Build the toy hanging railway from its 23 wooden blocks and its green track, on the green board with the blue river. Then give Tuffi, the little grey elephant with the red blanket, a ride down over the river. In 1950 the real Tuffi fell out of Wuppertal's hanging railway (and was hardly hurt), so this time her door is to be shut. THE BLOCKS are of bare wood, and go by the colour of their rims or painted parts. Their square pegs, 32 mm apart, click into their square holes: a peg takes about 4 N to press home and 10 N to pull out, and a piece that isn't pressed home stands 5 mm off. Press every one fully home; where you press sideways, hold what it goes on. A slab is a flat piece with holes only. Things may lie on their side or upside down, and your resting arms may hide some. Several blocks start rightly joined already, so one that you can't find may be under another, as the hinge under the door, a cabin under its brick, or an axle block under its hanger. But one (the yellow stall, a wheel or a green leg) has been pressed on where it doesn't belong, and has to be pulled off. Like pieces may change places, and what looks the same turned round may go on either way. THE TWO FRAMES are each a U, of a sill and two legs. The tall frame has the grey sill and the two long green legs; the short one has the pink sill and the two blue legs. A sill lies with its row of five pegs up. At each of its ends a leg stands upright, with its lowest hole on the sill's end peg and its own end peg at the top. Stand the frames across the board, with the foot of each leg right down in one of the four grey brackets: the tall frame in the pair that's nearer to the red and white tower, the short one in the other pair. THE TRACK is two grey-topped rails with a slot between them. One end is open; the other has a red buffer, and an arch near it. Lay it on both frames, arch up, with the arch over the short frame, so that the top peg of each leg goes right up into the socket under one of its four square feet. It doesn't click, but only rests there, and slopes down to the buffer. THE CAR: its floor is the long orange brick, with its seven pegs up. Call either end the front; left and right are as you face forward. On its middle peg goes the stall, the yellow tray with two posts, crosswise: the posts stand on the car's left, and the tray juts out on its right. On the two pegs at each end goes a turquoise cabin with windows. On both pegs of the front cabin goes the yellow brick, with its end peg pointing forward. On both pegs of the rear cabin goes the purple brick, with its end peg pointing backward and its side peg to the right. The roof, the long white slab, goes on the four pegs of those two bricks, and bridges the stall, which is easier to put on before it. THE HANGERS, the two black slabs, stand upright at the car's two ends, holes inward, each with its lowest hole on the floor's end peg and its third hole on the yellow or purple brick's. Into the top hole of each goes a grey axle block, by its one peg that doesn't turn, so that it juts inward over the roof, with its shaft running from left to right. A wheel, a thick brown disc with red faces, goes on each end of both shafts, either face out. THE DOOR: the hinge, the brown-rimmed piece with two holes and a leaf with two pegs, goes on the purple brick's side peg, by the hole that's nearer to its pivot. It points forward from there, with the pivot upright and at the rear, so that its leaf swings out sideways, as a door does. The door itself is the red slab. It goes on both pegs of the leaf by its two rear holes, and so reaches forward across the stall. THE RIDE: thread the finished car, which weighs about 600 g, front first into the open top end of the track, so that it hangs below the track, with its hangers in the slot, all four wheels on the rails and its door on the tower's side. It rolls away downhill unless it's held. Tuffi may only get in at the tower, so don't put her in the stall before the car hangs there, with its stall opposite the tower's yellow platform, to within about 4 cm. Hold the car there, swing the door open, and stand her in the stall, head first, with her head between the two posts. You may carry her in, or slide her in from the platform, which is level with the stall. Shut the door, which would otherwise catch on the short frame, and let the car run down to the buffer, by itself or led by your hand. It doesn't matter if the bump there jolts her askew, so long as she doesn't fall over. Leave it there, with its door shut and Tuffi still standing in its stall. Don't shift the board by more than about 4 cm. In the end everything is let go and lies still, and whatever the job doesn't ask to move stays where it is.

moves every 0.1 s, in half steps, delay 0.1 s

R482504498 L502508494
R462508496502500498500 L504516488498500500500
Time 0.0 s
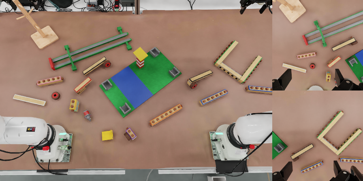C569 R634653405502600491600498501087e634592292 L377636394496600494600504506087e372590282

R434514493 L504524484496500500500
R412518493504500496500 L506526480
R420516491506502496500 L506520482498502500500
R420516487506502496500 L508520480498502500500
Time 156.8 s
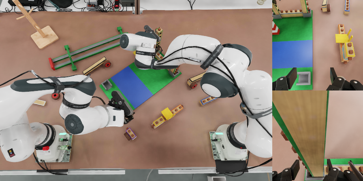C569 R529731418554571544563501422062e579632317 L489705301546582534559500419069e365590260

R500488506
R500486506
R500488506
R500488504
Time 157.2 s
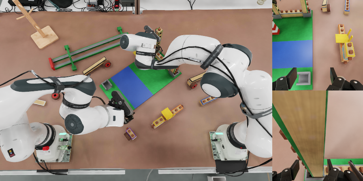C569 R529731418554571545563501422062e579632317 L489705301546582534559500419069e365590260

R500492502
R500494502
hold
hold
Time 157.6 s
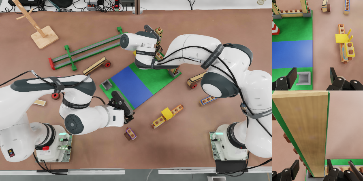C569 R529729418554571545563502422062e579631317 L489705301546582534559500419069e365590260

hold
hold
R492488492
R480474484
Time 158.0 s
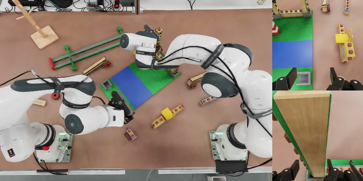C569 R529729418554571545563501423062e579631316 L489705301546582534559500419069e365590260

R466452468
R454436452500500500500
R459440450
R465438440498494502510
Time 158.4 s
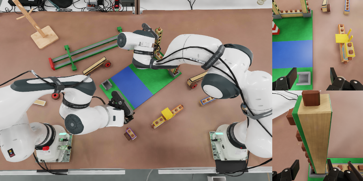C569 R525723416553571547564502423062e579630315 L489705301546582534559500419069e365590260

R475440432496488504510
R485438424494484504509
R499454434494488504500
R503456428494480504509 L494492510
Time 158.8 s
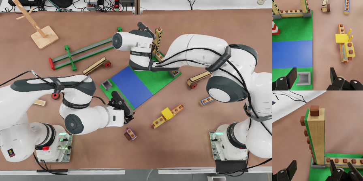C569 R519714409549572549568503427073e580624310 L489705301546582534559500419069e365590261

R505458422492472506509 L486484522500498502500
R507470430492474506508 L484482524
R507468422490470504505 L472470540502496502500
R507468418486464502506 L463462552502494502500
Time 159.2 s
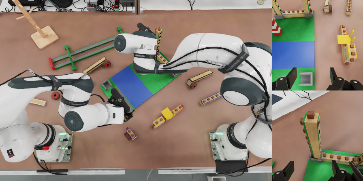C569 R517707401542575552576502435082e586614305 L488703304545582535560501420069e363590261

R507480434488470502505 L464468544502494502500
R507484438486472502500 L459464550502494502500
R507490442486474500500 L455462552502492502500
R503492440484472500500 L451458560504492502500
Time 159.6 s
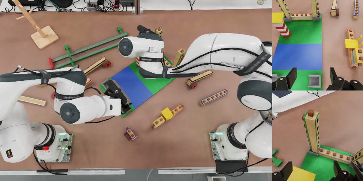C569 R516702393534577554585498448087e593607300 L484697312543582537563502423069e357591261

R501494436482472502500 L447454565504490500500
R501494432480472502500 L445452567504490500500e436518495
R501494430480472502500 L443452567504490500500e438518495
R501494428478468502500 L443454567502490500500
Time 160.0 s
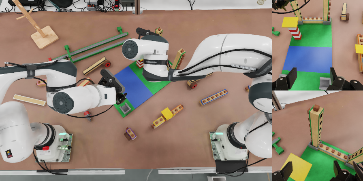C569 R515700386528580553592494461087e598603297 L477690323541581542568504427069e350592260

R499494426478466502500 L445456565502492498500
R501496434480472502500 L455464554502494498500
R501494430480468502500 L459470552502494498500
R497494422480464500500 L459474552502494498500
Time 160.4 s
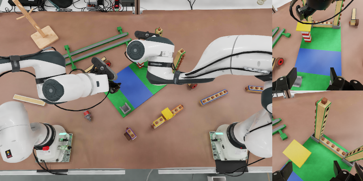C569 R513699378520584551597490478087e602599293 L470683333540580544572503430069e342595260

R495496416478458500500 L461480550504496496500
R495494412478456500500 L463482552504496496500
R495494412478454500500 L474490536
R497494414480454500500 L484494522
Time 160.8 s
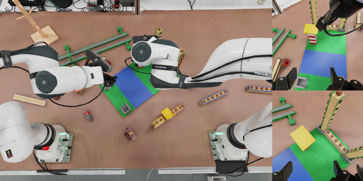C569 R511697368512588546599486501087e607596289 L465680339539580546574502433069e339596259

R497496416482454502500 L492498510
R497498416482454502500 L496500506
R495500416484454502500 L496500506
R495500416484454502500 L496500506
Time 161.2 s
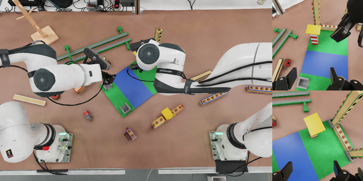C569 R508697358502592540595486528087e612594285 L464680341539579546574502433069e339597259

R493500416486454502500 L496500506
R493502418486452500500 L496500506
R493504418488452500500
R493504418488452500500
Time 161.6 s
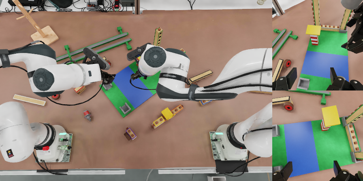C569 R506697347494594534584486552087e615592281 L464680341540579546574502432069e339597258

R491506416490452502500
R489506414490452502500 Le494502510
R489508412492452500500 Le494502510
R489510410492452500500
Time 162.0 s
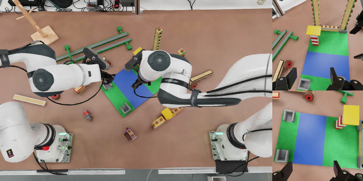C569 R503698337488595527567488573087e617592278 L464680342540578547573504432069e339597258

R487512410492450500500
R487512410492450502500 L502502496
R487514412494450500500 L502502496
R487516414494452500500
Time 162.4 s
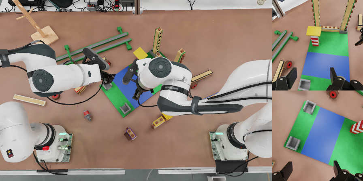C569 R501700325483596521544489589087e617591276 L464680342541578547573503432069e338597258

R487518412496452500500
R485522410496452498500
R483528410496452496500 L500496504
R481532408494452496500 L500496504
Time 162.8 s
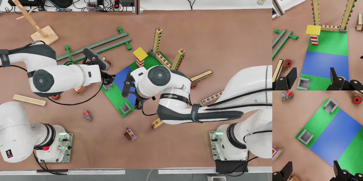C569 R498703314481597516518488598087e617591275 L464680341540579547574502432069e338597259

R477540408494450494500 L500498504
R473548410494450492500
R469558408492452488500
R465564408492452486500 Le496500510
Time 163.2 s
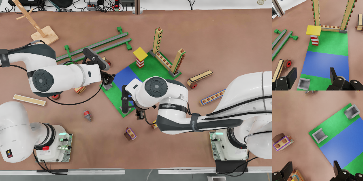C569 R497707302482598512490487599087e615592275 L464680341540579547574503432069e337597259

R461566410492454482500 Le496500512
R459568414492454480500
R467552438494466482500 L504500498
R467554442494468482500
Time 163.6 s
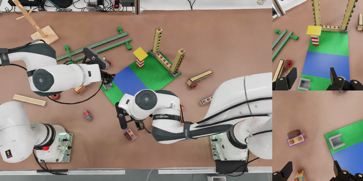C569 R494715289487599506465490593087e608594277 L464680342540579547574503432069e337597260

R467558442494466482500
R473550448496472484500
R473560444494472484500
R475562448494474486500
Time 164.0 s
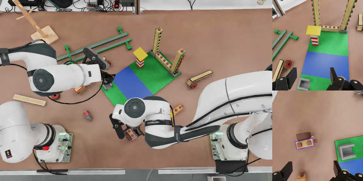C569 R491722281493600503449494586087e600598281 L464680341540579547574503432069e337597261

R476560452494476486500
R478560464496482490500
R482556474496490492500
R486550482496494494500
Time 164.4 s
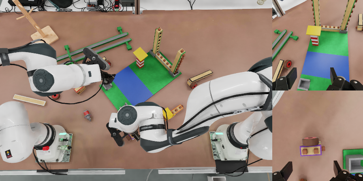C569 R490730276498600501439498579087e593602283 L464680341540579547574503432069e337597261

R486542488498498496500
R486532490 Le494502510
R484528490 Le494502510
R484526490
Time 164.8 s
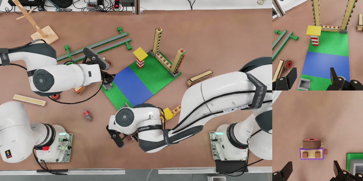C569 R490735275500600501437500577087e589604285 L464680342540579547574503432069e337597261

R484528490
R484530492
R484532492
R486526492
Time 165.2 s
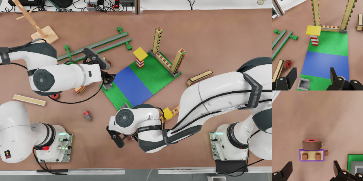C569 R490737275501600501436500577087e588605285 L464680341540579547574503432069e336597262

R486522492
R486516492
R486512494
R486512494
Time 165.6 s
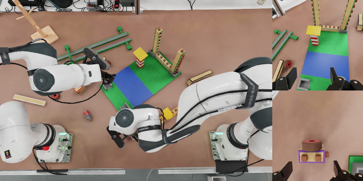C569 R490739275501600500436500577087e587606286 L464680342540579547574503432069e336597262

R486512494
R486512494
R490510494
R494506496
hold
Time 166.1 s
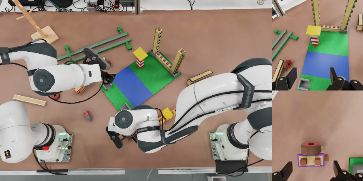C569 R488740274500600500437500578087e586607286 L464680342540579547574503432069e336597262

hold
R502496502
R502496502
R502496502
R504496502
R504496502
R504496502
R504496502
R504496502
R504498500
R504500500
R504502500
R506504500
R506506498
R506508498
R506512498
R506514498
R506518498
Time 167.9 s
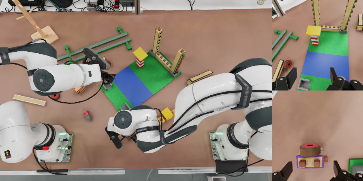C569 R488741274500600501437500578087e585607286 L464680342540579547574503432069e336597262

R504520496
R504522496
R502524496
R502524494
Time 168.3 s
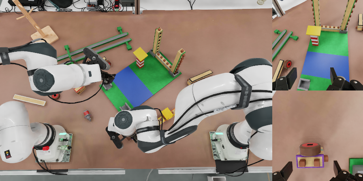C569 R488741274500600501437499578087e585607286 L464680342540579547574503432069e336597262

R500526494
R500526494
R500526494
R500526494
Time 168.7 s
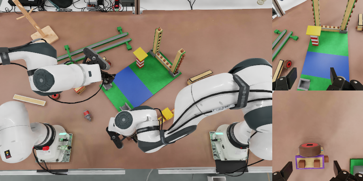C569 R488743274500600501437499578087e585608287 L464680342540579547574503432069e336597262

R500528494
R500530494
R500532494
R500532492
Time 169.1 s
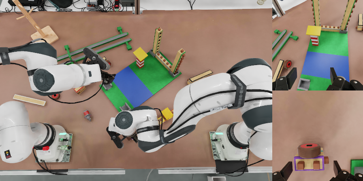C569 R488744274500600501437499578087e584609287 L464680342540579547574503432069e336597262

R500532492
R500532492
R500532492
R500530492
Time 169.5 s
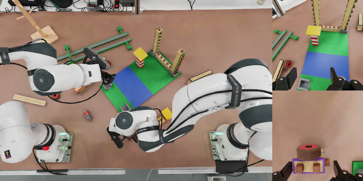C569 R488747274500600501437499578087e583610287 L464680342540579547574503432069e336597262

R500528492
R498524494
R498520494
R498518494
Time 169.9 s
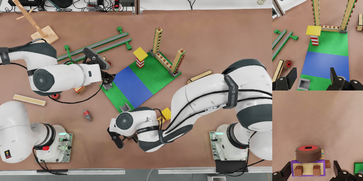C569 R488749274500600501437499578087e582611288 L464680342540579547574503432069e336597262

R498516494
R498516492
R498514494
R500510496
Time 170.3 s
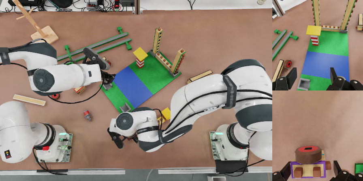C569 R488750274500600501438500578087e581611288 L464680342540579547574503432069e336597262

R498506498
hold
hold
R498496502
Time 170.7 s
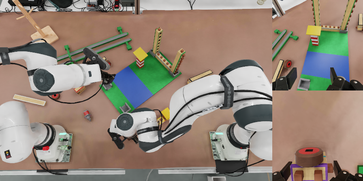C569 R488752273500600500438500578087e580612288 L464680342540579547574503432069e336597262

R498496502
R498496502
R498496502500500500493
R500498500500500500493
R502498500500500498493
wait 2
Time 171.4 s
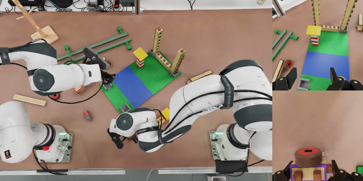C569 R488751273500600500438500578079e580612288 L464680342540579547574503432069e336597262

hold
hold
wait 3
R500500498498500500492
R500500498498500500492
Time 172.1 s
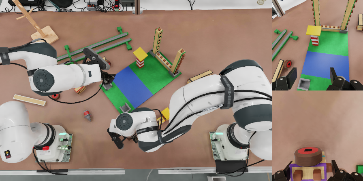C569 R488751274501600501438500578079e580612288 L464680342540579547574503432069e336597262

R500500498498500500493
hold
hold
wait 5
R500500498498500500460
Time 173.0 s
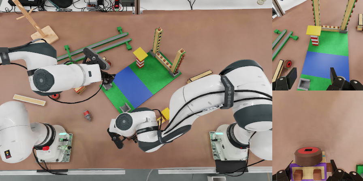C569 R488751274501600501438500578075e580612288 L464680342540579547574503432069e336597262

hold
hold
hold
hold
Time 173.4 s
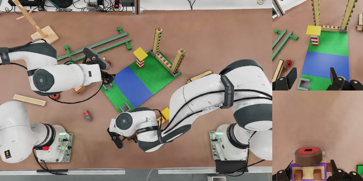C569 R488751274501600500438500579075e580612288 L464680342540579547574503432069e336597262

hold
hold
hold
hold
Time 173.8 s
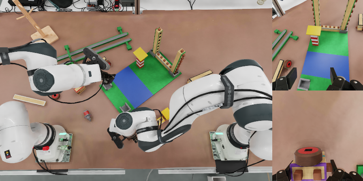C569 R488751274501600500438501578075e580612288 L464680342540579547574503432069e336597262

R500498498
R500496498
R500488500
R500480502
R500472504
R500462508
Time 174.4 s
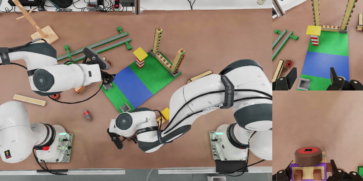C569 R488751272501600499438501578075e580612288 L464680342540579547574503432069e336597262

R504460510
R506458512
R510462512
R510468512
